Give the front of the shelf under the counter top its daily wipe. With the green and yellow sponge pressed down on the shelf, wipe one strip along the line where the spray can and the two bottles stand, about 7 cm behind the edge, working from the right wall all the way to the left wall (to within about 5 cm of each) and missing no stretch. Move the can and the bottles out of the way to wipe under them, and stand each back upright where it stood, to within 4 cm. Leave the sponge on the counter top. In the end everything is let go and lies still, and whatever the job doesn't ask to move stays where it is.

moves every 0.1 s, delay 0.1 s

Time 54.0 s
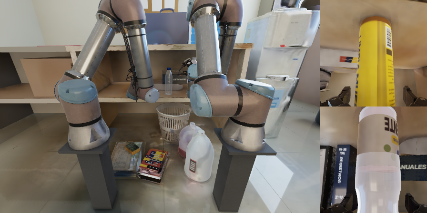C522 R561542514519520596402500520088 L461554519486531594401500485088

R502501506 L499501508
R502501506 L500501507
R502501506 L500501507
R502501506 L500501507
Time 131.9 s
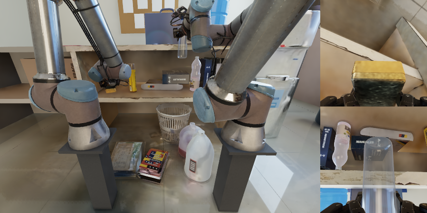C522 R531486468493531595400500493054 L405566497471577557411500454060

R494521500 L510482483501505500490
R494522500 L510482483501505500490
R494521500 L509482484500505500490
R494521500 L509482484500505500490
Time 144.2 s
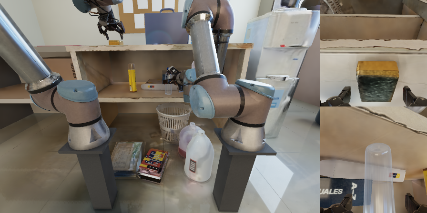C522 R516558513462531587408500460088 L428484497502577564400500503087

R506498485 L501493478502500500500
R506498486 L501498476
R506498486 L502501476502500500500
R507497486 L502503475
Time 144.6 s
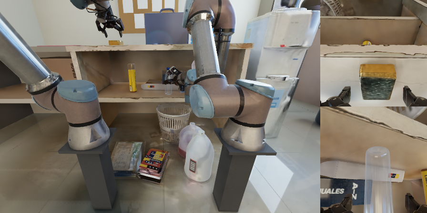C522 R517558509462531587408500460088 L428482492502576565400500503087

R507497485 L502504475502500500500
R507497485 L502505475502500500500
R507498485 L502505476503499500500
R506498486 L502505476
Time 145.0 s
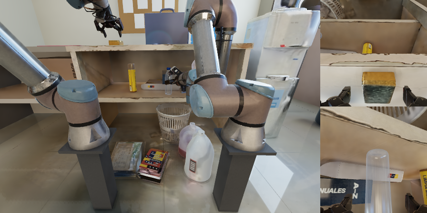C522 R519557506462531587408500460088 L428482485502575566400500503087

R507498486501501500500 L502507477503499500500
R508497487 L503509478503500500500
R509496487 L503511478503500500500
R509497488500502500500 L503513479504500500500
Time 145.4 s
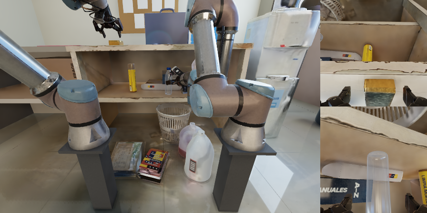C522 R520557503462531587408500460088 L429483480502573568400500502087

R510496489500503500500 L503516481504500500500
R511495490500503500500 L503518484505500500500
R512495491501504500500 L503520486505500500500
R513494492501504500500 L503521488505500500500
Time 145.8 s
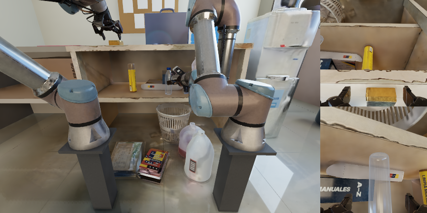C522 R523556500464531588408500462088 L430486475502571571400500502087

R514494494501505500500 L503522491505500500500
R514494496501505500500 L503523494505500500500
R515493497501505500500 L503524496506500500500
R515493498501506500500 L503525497506500500500
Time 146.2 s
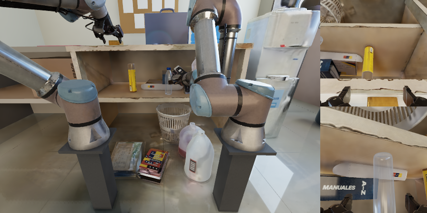C522 R526555499467530589406500465088 L431491473502568574400500503087

R515493499501506501500 L502525498506500500500
R515493499501506501500 L502525498506499500500
R515493499501506501500 L502525498506499500500
R515493499501506501500 L503525499506499500500
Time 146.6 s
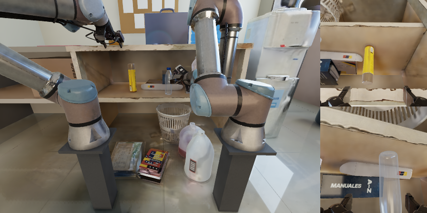C522 R529554498471529591405500470088 L431497472502564577400500502087

R515493500502506500500 L503525500506500500500
R515493500502506500500 L503525502505500499500
R515493501502506500500 L503525503505499499500
R515493501501506500500 L503525504505499499500
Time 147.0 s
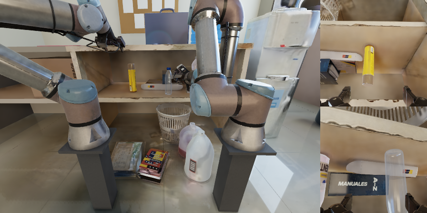C522 R533552498476528593403500474088 L432503472502560580400500502087

R515493501501506500500 L503525505506499500500
R515493501501506500500 L503525505506499500500
R515493501501506501500 L503525505506499500500
R514493502501506501500 L503524506505499500500
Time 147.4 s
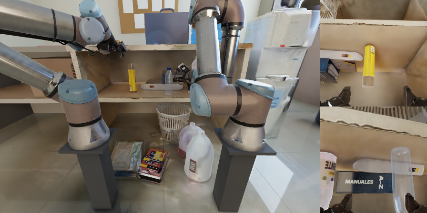C522 R536551499480527594402500479088 L433508473501557582400500501087

R514493503501506501500 L502524508505498500500
R514493504501506500500 L502524509505498500500
R514493505501506500500 L502523510505498500500
R514494505501505500500 L503523511505498500500
